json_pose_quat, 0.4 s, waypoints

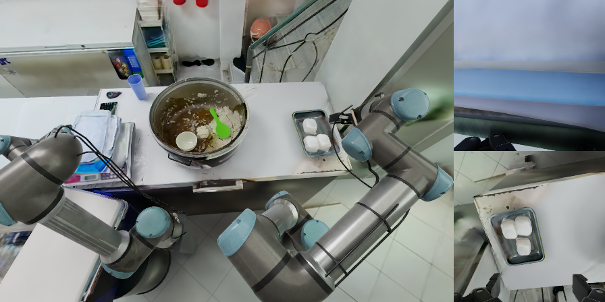R 372 -366 431, 47 -1 -88, 1 100 0, 87. L 326 876 76, 40 -6 -91, -91 -15 -39, 67. Camera -141 33 1090, 47 2 -88, 8 -100 2
{"right": {"position": [0.372, -0.366, 0.431], "rotation": [0.244, 0.004, 0.970, -0.004], "gripper": 0.087}, "left": {"position": [0.326, 0.876, 0.076], "rotation": [0.112, -0.738, 0.642, -0.176], "gripper": 0.067}}

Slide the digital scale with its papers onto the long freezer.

{"left": {"position": [0.341, 0.822, 0.080], "rotation": [0.104, -0.731, 0.650, -0.183], "gripper": 0.066}}
